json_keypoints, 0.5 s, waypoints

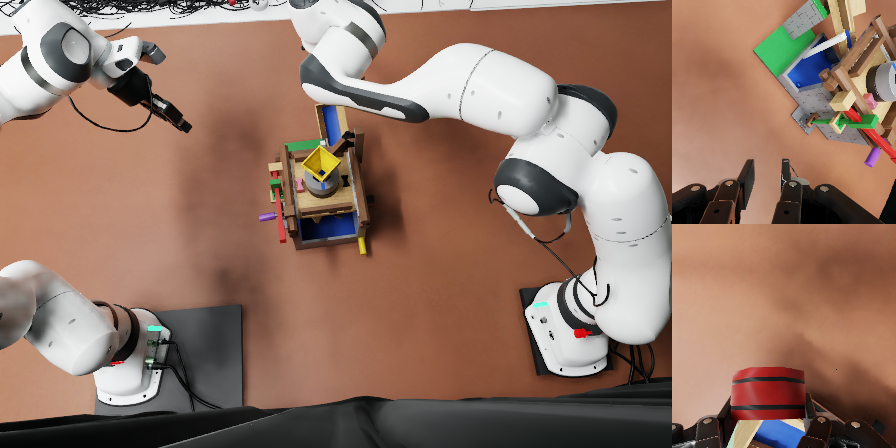R 530 -28 245, 15 -21 -97, -76 -64 2, 57. L 433 351 274, -19 -50 -84, -58 -63 51, 27. Camera -165 28 1171, 35 -1 -94, -6 -100 -1
{"right": {"points": [511.9, -3.5, 360.6, 559.0, -3.8, 243.8, 500.4, -53.2, 245.5]}, "left": {"points": [456.6, 411.1, 374.9, 419.6, 336.2, 285.6, 446.9, 365.9, 261.7]}}

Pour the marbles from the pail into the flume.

{"right": {"points": [545.5, -121.1, 326.2, 536.4, -95.6, 207.9, 510.4, -120.8, 210.0]}, "left": {"points": [456.5, 411.3, 374.8, 419.5, 336.6, 285.4, 446.6, 366.1, 261.7]}}
